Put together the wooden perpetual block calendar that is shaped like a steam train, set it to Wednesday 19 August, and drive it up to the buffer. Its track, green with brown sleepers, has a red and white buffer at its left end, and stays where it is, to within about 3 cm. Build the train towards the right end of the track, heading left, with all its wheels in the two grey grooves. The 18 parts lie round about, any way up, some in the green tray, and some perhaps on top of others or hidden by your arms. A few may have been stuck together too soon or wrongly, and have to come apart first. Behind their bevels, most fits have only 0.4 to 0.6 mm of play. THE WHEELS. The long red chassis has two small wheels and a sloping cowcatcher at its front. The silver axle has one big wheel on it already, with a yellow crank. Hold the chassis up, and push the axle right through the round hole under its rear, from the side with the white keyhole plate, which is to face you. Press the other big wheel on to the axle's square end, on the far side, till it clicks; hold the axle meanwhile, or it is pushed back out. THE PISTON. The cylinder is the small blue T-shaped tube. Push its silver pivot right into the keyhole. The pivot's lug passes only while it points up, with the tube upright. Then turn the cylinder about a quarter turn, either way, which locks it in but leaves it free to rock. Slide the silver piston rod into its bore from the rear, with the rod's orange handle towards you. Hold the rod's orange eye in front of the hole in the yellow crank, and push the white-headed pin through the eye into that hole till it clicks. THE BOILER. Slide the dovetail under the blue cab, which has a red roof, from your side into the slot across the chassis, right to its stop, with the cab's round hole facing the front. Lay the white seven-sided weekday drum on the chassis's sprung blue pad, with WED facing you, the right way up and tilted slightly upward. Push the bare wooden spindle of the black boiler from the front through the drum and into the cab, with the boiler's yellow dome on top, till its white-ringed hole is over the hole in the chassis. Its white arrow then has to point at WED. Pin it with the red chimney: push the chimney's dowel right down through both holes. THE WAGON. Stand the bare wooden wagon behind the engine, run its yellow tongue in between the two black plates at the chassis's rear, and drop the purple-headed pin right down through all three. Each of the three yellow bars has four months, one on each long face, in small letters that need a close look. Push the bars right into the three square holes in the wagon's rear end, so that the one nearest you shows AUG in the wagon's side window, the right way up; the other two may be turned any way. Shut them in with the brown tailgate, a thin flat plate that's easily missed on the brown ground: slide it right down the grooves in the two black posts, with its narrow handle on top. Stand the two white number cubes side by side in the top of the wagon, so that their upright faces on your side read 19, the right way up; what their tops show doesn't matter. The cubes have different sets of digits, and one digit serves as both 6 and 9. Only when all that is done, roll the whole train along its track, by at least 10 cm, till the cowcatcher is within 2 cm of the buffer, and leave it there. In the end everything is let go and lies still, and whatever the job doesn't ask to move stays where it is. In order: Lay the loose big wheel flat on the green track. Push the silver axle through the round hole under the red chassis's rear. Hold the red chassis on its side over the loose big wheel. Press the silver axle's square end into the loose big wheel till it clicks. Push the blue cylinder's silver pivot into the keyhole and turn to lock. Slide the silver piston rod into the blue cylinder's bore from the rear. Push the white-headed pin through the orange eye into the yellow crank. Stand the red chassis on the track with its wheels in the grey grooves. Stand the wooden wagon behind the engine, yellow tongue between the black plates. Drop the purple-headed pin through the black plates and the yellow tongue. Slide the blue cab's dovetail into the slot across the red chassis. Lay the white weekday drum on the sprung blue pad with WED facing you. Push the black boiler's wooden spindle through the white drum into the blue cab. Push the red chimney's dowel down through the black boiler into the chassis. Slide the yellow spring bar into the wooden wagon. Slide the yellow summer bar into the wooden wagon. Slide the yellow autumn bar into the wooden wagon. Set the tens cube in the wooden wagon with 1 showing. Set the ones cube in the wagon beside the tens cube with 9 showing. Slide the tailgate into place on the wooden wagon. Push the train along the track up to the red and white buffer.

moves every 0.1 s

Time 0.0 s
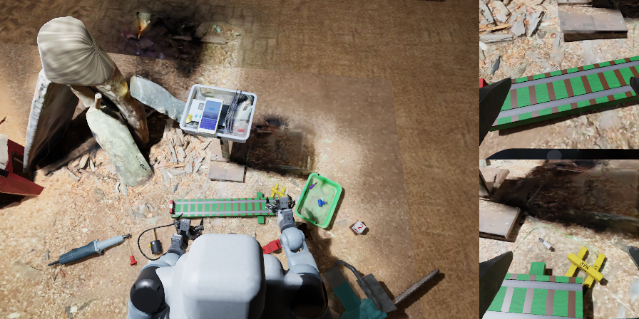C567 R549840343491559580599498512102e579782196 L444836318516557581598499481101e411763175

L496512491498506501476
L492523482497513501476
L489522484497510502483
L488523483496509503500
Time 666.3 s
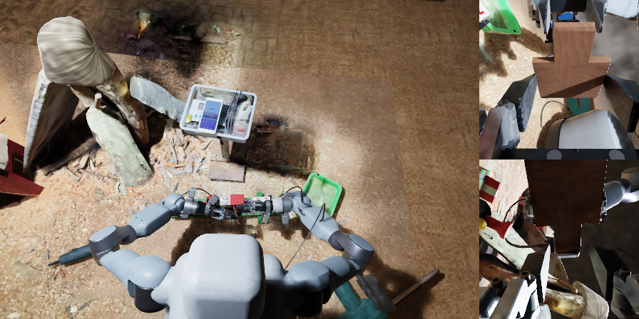C567 R498820322400498495505415448038e609769262 L499827315598513483502414450058e378766269

R509501500
R510502501
R510502501
R510502501
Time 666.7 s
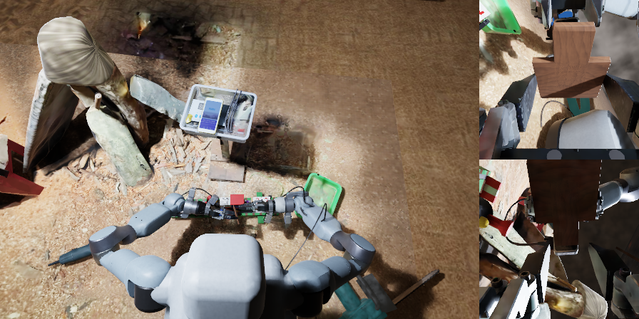C567 R502820322400498495505415448038e610768262 L499827315598513483502414450058e378766269

R509502501
R508502501
R505502501
R503502500
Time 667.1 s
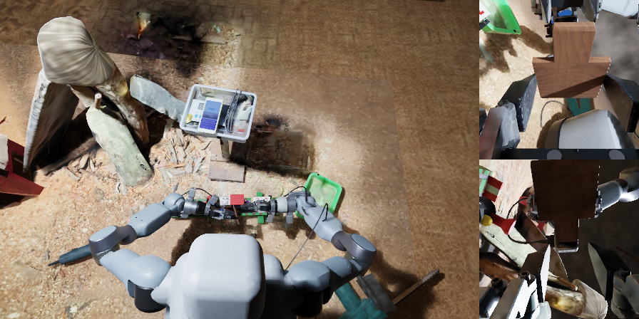C567 R504820323400498495504415448038e611767262 L499827315598513483502414450058e378766269

R502501500
R502501500
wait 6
R510500501497501499507 L501499503507502503490
R520499502495502498507 L501497505513503506490
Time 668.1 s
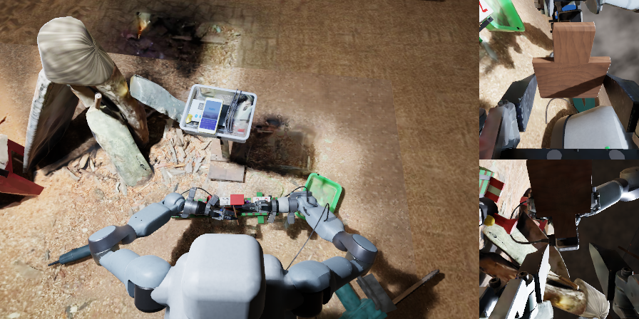C567 R507820323400499496503413450041e612766261 L499828315597517482505417445058e378765270

R515497502489504496505 L502491509517504506490
R503495502484505495500 L503490508517504505490
R496493499483505495500 L503490509517504505490
R497493499483505494500 L503491508517504506490
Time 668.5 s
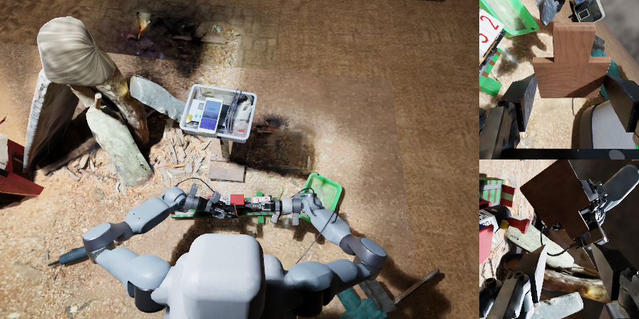C567 R509820324400507503493405471044e617761257 L499825318594530482508433426058e375760271

R498493499483505494500 L503490508517504506490
R498492499483505495500e513480497 L504490507516504505490
R498492499483505495500e513478501 L503490508516504505490
R498494497483504494500 L503491508517504506490
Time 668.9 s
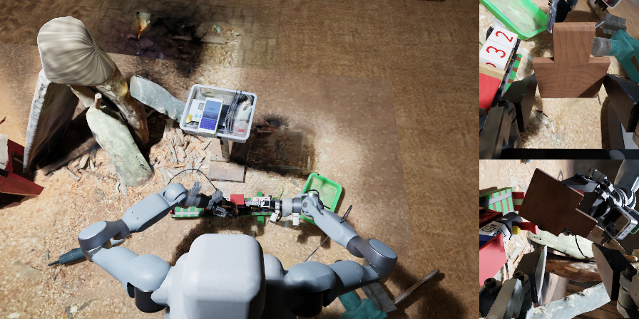C567 R509818326402515509485401494044e621754255 L500823321590541485509450414058e373757272

R496493497484504494500 L503491507517504506490
R496493498484505494500 L504490506516504505490e497496499
R497491499484505495500e509479505 L503493503509503503490e499499498
R498491499483504495500e508478508 L503494501
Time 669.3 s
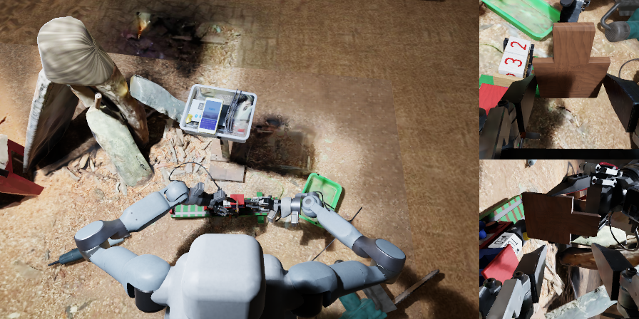C567 R509815326404526512477406524044e625747255 L501820323586550490507469405058e372755272

R498494499483504494500 L502498499
R497493499484504494500 L502498499
R497493499484505494500 L501498500
R498493499484505494500 L501499500
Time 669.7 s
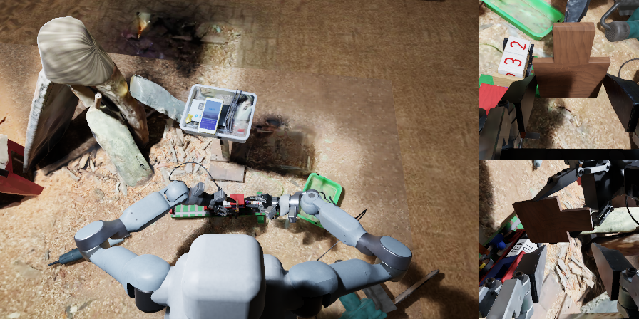C567 R508814326408538512472417549044e627741257 L501820323586550490507469405058e372755272

R498493499483505494500 L501499500
R498493500483505494500
R498493500484504494500 L501499500
R498493500484504495500 L501499500
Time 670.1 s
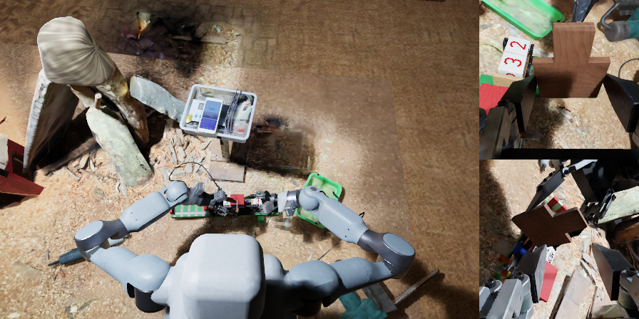C567 R509812327412548508471435570044e628738259 L501820323586550490507469405058e372755272

R498493501484505495500 L501499500
R497494500484505494500
R496493500484505494500
R496492500483505495500
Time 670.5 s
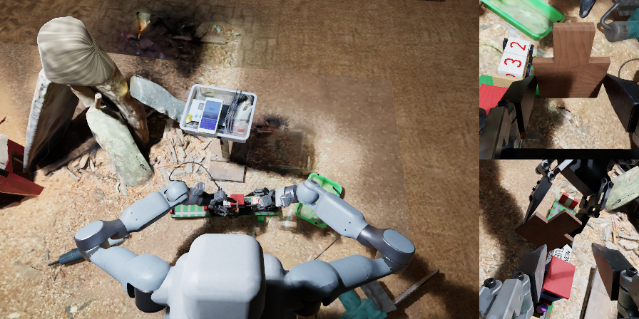C567 R508810327417556502474458587044e627737263 L501820323586550490507469405058e372755272

R497492501483505495500
R498493502484505494500
R498493504484505494500
R498492503484505495500
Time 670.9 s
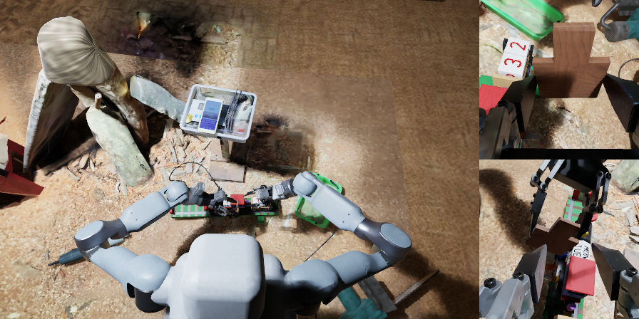C567 R508808326422562493478483596044e625737268 L501820323586550490507469405058e372755272

R498492504484505495500
R499493504484506494500
R498492504484506494500
R498492503484505495500
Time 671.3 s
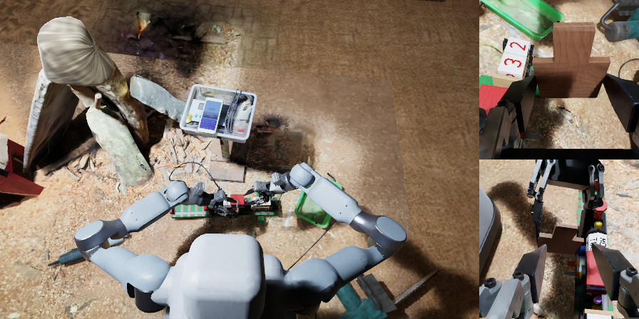C567 R508806327426566484487509599044e622737274 L501820323586550490507469405058e372755272

R498493503483505495500
R499494504483506494500
R499496503491503497500
R499498502
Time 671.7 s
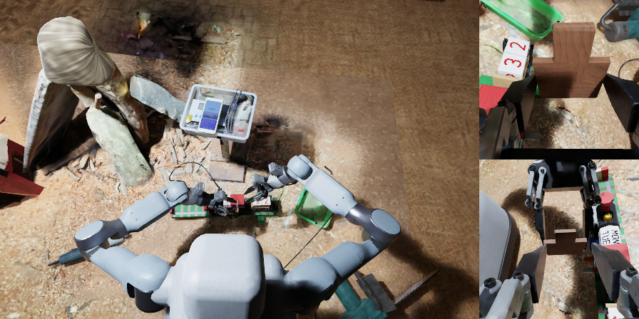C567 R508804328429566477493527596044e619737279 L501820323586550490507469405058e372755272

hold
hold
R498499499
R498499499
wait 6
R494508496499501500500
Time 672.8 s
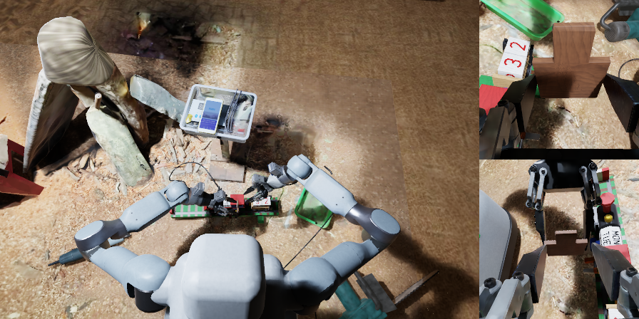C567 R507804328429566477493527596044e619738280 L501820323586550490507469405058e372755272

R490514494498503501500
R489516491498502501500
R491513493
R491509495
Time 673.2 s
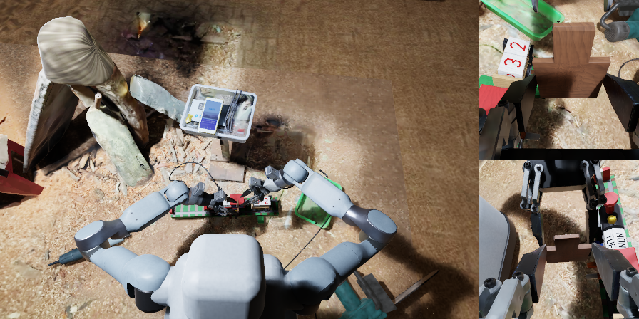C567 R503809326427565477495529596044e618740279 L501820323586550490507469405058e372755272

R492507496
R494506496e499497504
R495506497e499495505
R496506498
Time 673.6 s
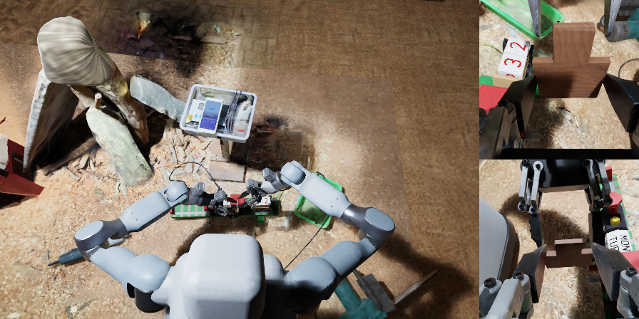C567 R500811325427565477495529596044e617740281 L501820323586550490507469405058e372755272

R495505498
R496504499
R498503499
R499502499
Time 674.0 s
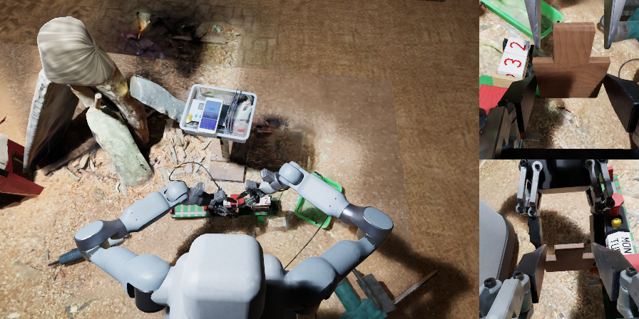C567 R499812324427565477495529596044e617741282 L501820323586550490507469405058e372755272

R500502500500501500460
R500502499500501500460
R500501499500500500468
R501500500500500499476
